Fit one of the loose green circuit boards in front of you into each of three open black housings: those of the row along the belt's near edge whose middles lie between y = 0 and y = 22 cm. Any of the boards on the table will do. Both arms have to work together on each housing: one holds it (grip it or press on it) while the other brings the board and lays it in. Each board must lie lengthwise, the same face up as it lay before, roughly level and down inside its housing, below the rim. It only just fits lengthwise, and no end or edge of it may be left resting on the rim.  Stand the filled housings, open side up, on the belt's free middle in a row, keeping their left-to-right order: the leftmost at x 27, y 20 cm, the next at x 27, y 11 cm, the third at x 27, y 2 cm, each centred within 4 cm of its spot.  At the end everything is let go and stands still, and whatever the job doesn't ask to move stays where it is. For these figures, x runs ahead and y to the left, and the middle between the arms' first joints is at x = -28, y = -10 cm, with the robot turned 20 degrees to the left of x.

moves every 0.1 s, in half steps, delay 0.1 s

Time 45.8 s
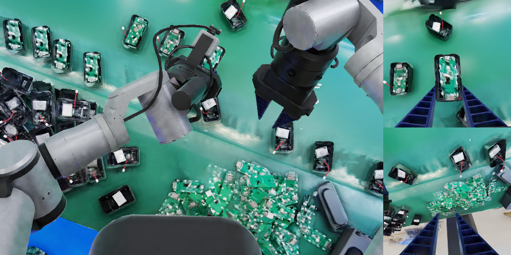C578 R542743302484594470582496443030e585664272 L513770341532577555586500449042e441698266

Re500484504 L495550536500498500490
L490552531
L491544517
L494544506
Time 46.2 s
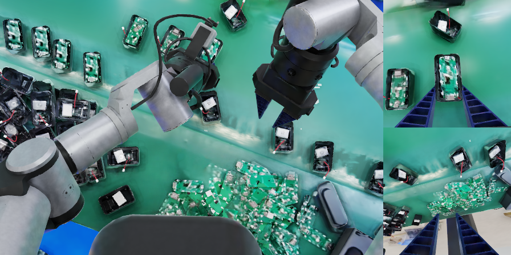C578 R542743302484594471582497443030e585663272 L513778347532577555586500450042e448696267

L498528500500498500515
L496510500500498500515
L500500502500500500514
hold
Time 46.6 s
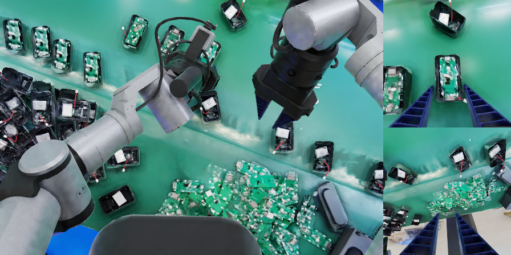C578 R542743302484594470582496443030e585663272 L512783348531577556587500450055e452696266

hold
hold
hold
L498482494
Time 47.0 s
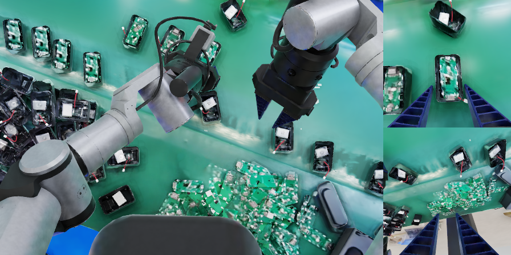C578 R542743302484594470582496443030e585662272 L512783348531577556587501450056e451696266

L495464488
L491454485e439492515
L495454480e445488514
L493460482
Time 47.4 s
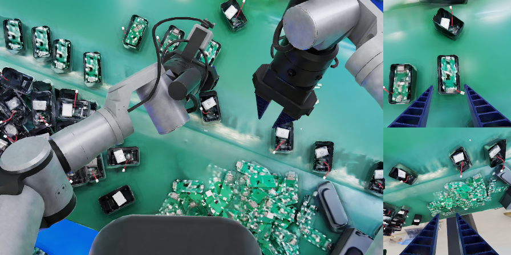C578 R542743302484594470582496443030e585662272 L510775345531577555587500451056e443696268

L497468484
L493478488
Re498488502 L496486494
Re498488502 L494490494
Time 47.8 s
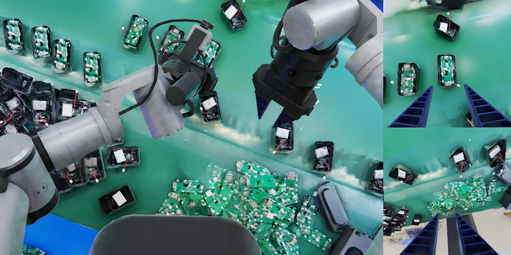C578 R542743302483594470582497443030e585662272 L510770343532577555587500450056e438695268

L493492492
L493490492
L494492494
L492492495
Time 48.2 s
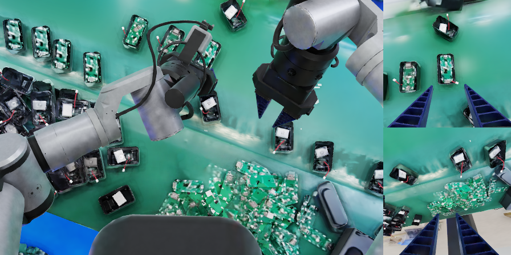C578 R542743302484594470582497443030e585661272 L510768341532577555587500450056e436695268

L494492494
L494492494
L494496496
L494500498
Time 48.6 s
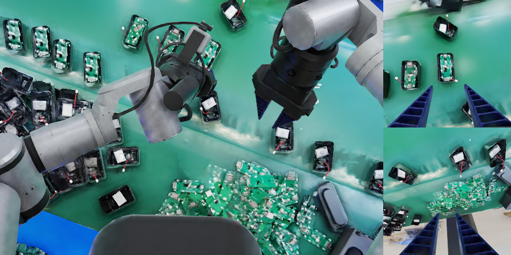C578 R542743302484594470582496443030e585661272 L509766340532577555587500450056e434695268

L496502500
L494502502
L494502502
L494502502
L496502500
hold
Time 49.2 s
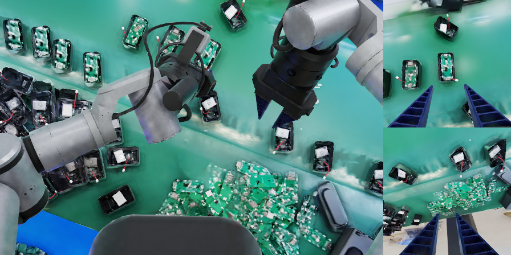C578 R542743302484594470582496443030e585661272 L509766340532577555587500450056e434695268

hold
hold
hold
hold
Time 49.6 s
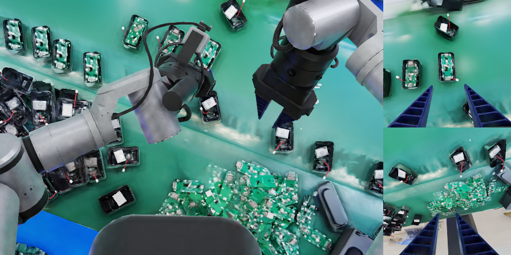C578 R542743302484594470582496443030e585661272 L509766340532577555587500450056e434695268

hold
hold
hold
hold
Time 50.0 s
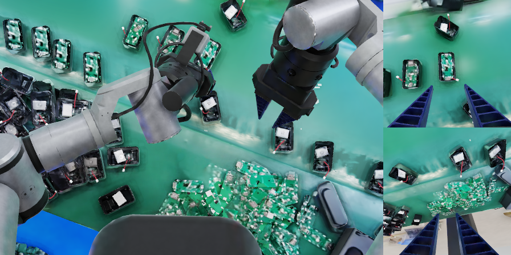C578 R542743302484594470582496443030e585661272 L509766340532577556587500450056e434695268

hold
hold
hold
hold
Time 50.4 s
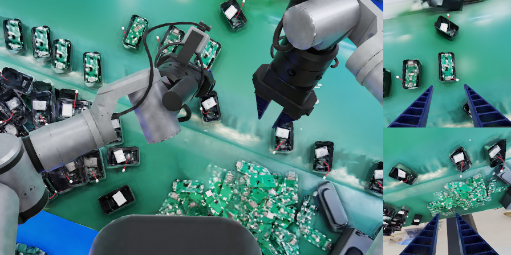C578 R542743302484594470582496443030e585661272 L509766340531577556587500450056e434695268

done
